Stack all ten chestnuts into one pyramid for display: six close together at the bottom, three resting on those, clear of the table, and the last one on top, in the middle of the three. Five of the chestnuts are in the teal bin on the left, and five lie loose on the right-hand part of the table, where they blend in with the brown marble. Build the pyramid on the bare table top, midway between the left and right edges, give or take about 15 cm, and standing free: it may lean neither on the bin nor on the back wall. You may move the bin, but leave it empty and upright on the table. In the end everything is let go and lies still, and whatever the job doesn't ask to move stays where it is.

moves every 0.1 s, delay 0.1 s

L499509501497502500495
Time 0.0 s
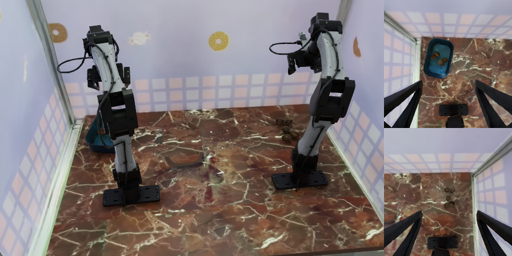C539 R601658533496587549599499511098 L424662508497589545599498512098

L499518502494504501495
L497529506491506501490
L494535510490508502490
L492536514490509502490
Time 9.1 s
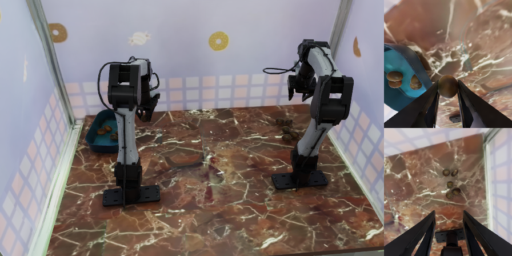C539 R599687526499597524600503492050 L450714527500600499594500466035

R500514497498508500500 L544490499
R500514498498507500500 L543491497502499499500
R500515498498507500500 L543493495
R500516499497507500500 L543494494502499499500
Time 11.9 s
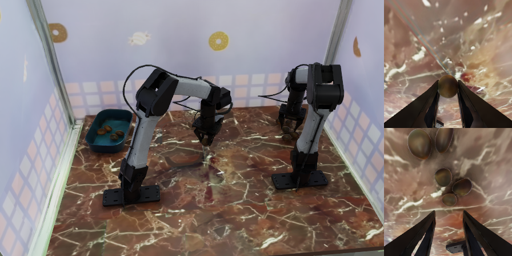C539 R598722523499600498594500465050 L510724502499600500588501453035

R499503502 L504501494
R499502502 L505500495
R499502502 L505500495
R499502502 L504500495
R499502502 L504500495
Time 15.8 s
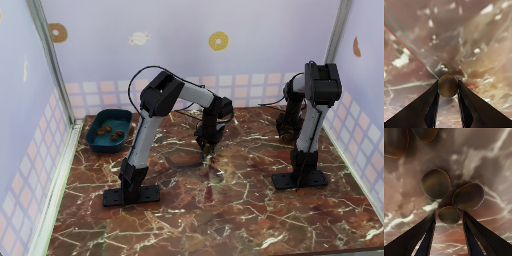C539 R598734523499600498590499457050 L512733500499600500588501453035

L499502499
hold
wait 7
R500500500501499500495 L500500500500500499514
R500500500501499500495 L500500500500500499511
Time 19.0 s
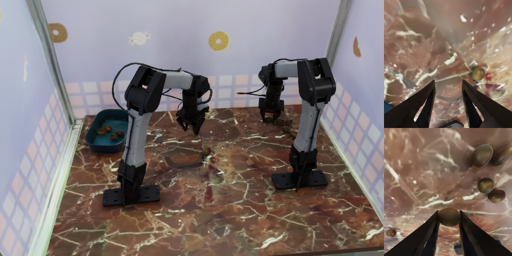C539 R574718532499600501599501489036 L492719516505600503583498445051

R461490504501487499500 L459485516503512498500
R460492502501487499500 L458486514503512498500
R460492499501487499500 L458485513503513498500
R460492497501488499500 L458486511504513498500
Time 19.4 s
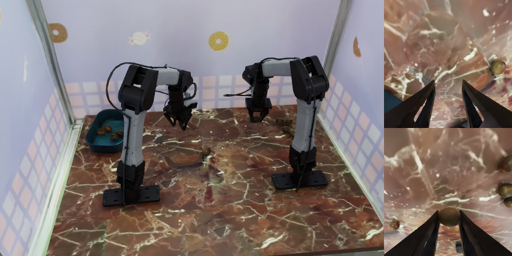C539 R561718531500600499600500505036 L479718522506600503579497439051

R461493494501488499500 L458486509504513498500
R461493492502488500500 L457487508504512498500
R462494488502488500500 L457487507504512497500
R463494485501487500500 L457488505504513497500
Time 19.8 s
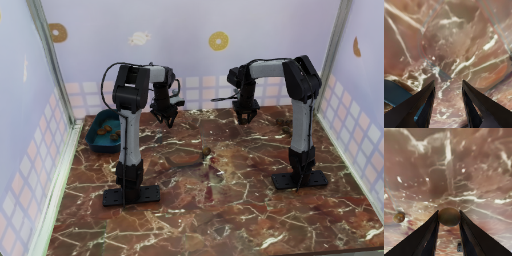C539 R548718526500600499598500521036 L465718525507600503575497433051

R464494483501487500500 L457488503504513498500
R465495480501487500500 L457489502504513498500
R467496477501488500500 L457489501504513498500
R468496475501488500500 L457490501504513498500
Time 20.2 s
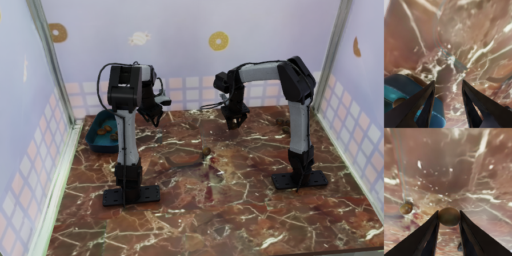C539 R537718518501600498593500537036 L450718526509600504569496428051

R469497474501488500500 L458491500504513498500
R469497473501488501500 L458492499504513498500
R470497473501487501500 L458493498504513498500
R471497472501487501500 L459494498504513497500
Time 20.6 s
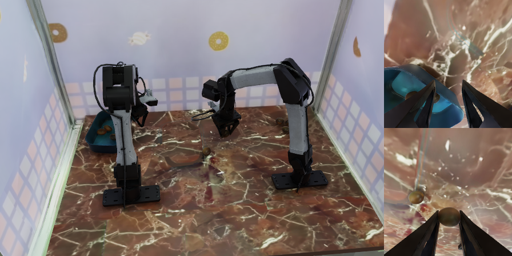C539 R529720507502600498586499551036 L435718526510599505564497423051

R473499474501488501500 L462497498504512497500
R475499477501490501500 L466498499503512497500
R479499483501492502500 L473498500503511498500
R480499487501492503500 L478498502504510498500
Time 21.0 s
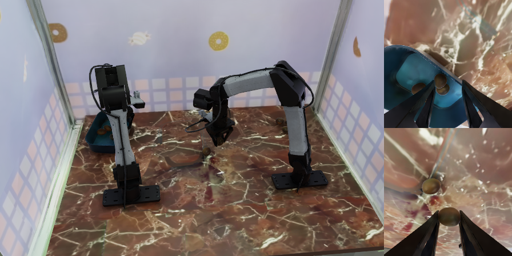C539 R523721497504600497579498562036 L424720524513599504558496418051

R482499490501492503500 L482497504504509498500
R485500491501492502500 L484498505504508498500
R487500493501493502500 L487497505504506499500
R488500495501495502500 L490497506504505499500
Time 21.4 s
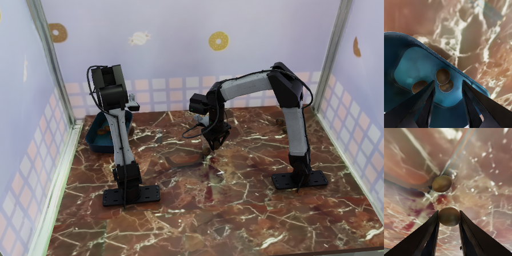C539 R520723494503600498575499566036 L420722523515599503552495415051

R490502496501496502500 L492498507504503499500
R491502498501497501500 L493499507504502499500
R494504499 L494500506504502499500
R496506499 L495501504503501499500
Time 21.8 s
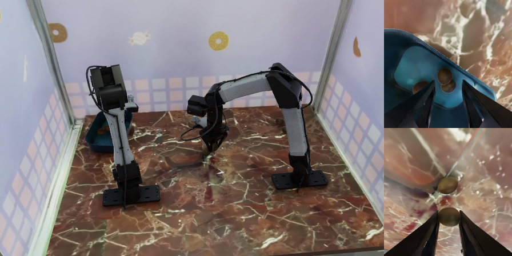C539 R518724493502600499574499568036 L419723524515599505551496414051

R496505500 L496502502
R499504499 L497502500
R500503498 L497501499
R500502498 L497500499
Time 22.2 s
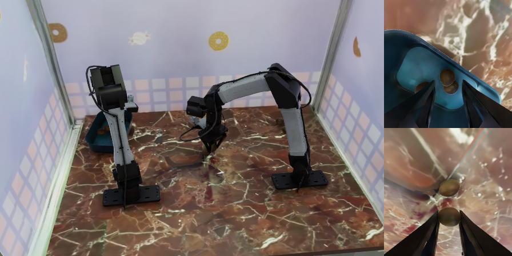C539 R517724493501600499574500568036 L419724525515599506551497414051

R500502498 L497499499
R500502498 L497499499
R500502498 L497499499
R500502499 L497499499
R500502499 L497499499
L498499499
hold
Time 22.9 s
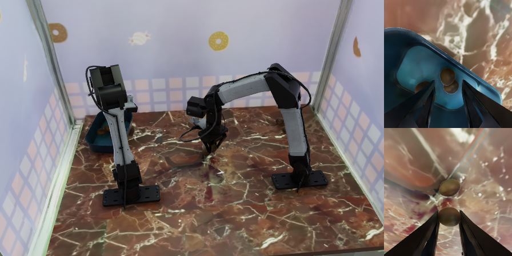C539 R517725493501600499574500568036 L418724525516599506551497414051

hold
hold
hold
hold
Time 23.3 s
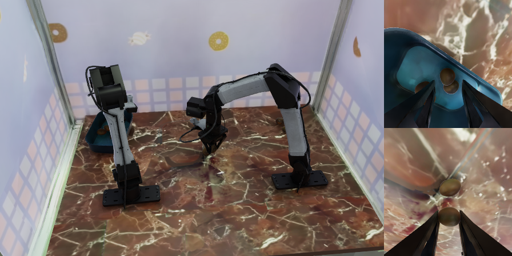C539 R517725493502600499573500568036 L418724525516598506550497414051

hold
R500504499 L498504500500496500500
R499509497 L496508500500492501500
R501513497 L496512500500493500500
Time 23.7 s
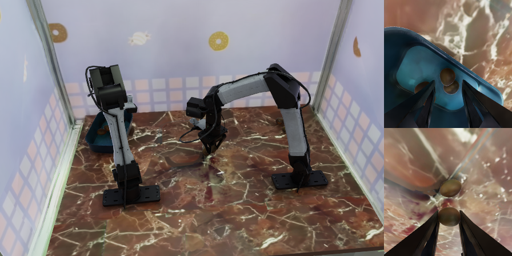C539 R517726492501600499572500569036 L418725525516598507551498414051

R502514498 L498513499499494500500
R502509499 L499509499499496500500
R501507500 L500510499499497500500
R500507500 L500509501499497500500
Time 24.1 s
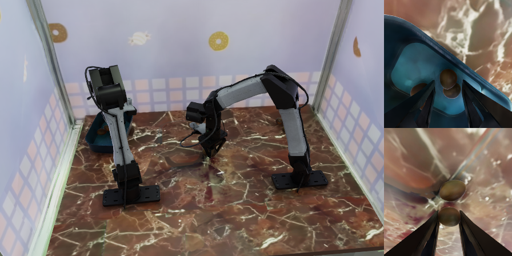C539 R517730492502600499572499570036 L417728525515598508553499415051

R501508500 L500510500499497500500
R502509500 L500510500499497500500
R501508500 L500510499
R501508500 L500510500
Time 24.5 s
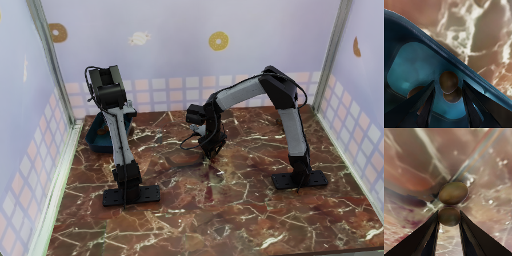C539 R517733492502600499572499570036 L417730525515598509554499416051

R501506500 L500508499
R501503500 L500505500
L500503500
L500502500
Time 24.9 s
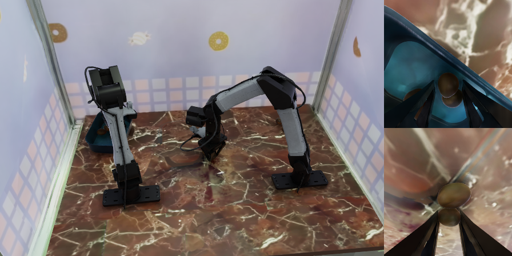C539 R517734492502600499572499570036 L417732524515598508554498416051

L500502500
L500502500
L499502501
L499502501
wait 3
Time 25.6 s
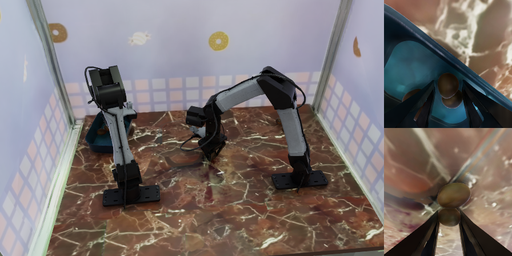C539 R517734492502600499572499570036 L417732524516598508555498416051

hold
hold
hold
hold
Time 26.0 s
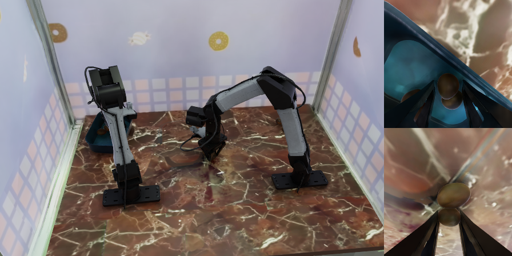C539 R517734492502600499572499569036 L417733524516598508556498417051

R500500500500500500514 L500499501500500500495
R500500500500500500511 L500499501500500500495
R500500500500500500505 L500499501500500501490
L500499501500501501490
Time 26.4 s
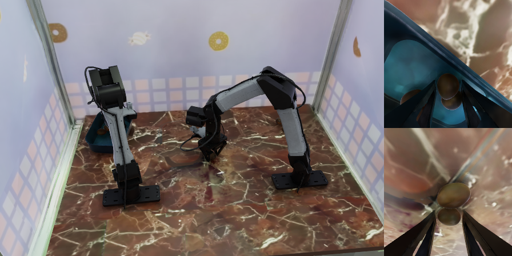C539 R517734492502600499572499569047 L417733524516598508556497417043

L499499501500501501490
L499499501500501501490
L500499501500501501490
L500499501500501501490
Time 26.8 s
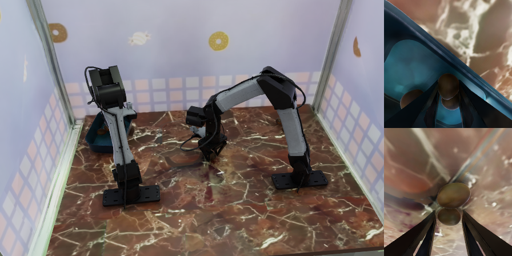C539 R517734492502600499572499569047 L417733524516598508556497417035

L500499501500501501495
L499499501500501501495
R496491502500500502500 L498490505502501501495
R493483503501500504500 L497481508504501502505
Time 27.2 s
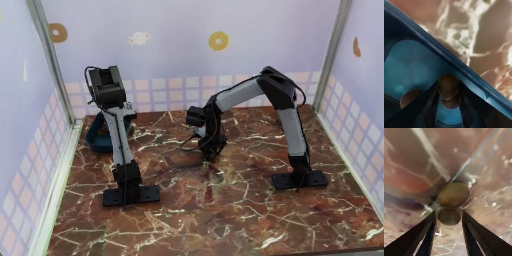C539 R517734492502600499572499569047 L417733524516598508556497417035

R493472503501500504500 L496471509504501502500
R492462504501500504500 L497461508504501502500
R497458513502502506505 L497452508505501502500
R503458521503503508505 L496446509506501503500
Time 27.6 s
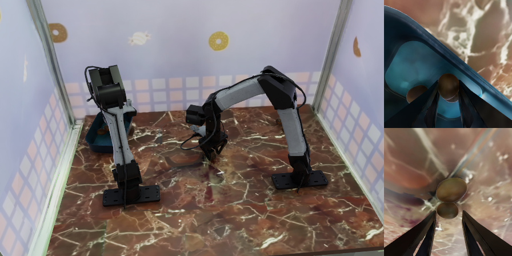C539 R518730492504600498572498569049 L417727524516598506556495417035

R513464527502504507508 L507449510507500503500
R519470530502504506505 L518456509507500502500
R523475528501503505500 L531466505506500501500
R527479524501503503500 L539472505506500500500
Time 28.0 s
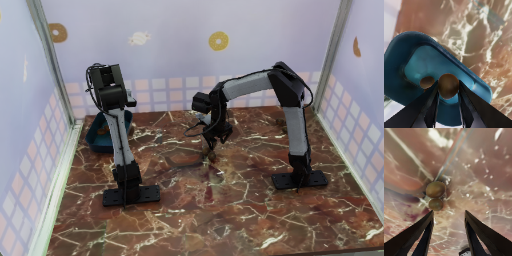C539 R523723501500600500578500563056 L421716526515598509556499417035

R531483521500502502500 L543477502505499499500
R533484520500502502500 L544482497503498499500
R534485519500502502500 L545488492502498498500
R535486518500502502500 L545490491502498498500
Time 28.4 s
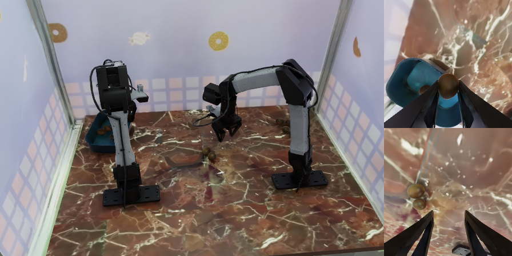C539 R533720509500600500582500557056 L434712527516598511555500417035

R535488516500501502500 L544491490503498498500
R536489514500501502500 L544491490503497498500
R537490512500501502500 L543492487502497497500
R537490512500501502500 L542493486502497497500
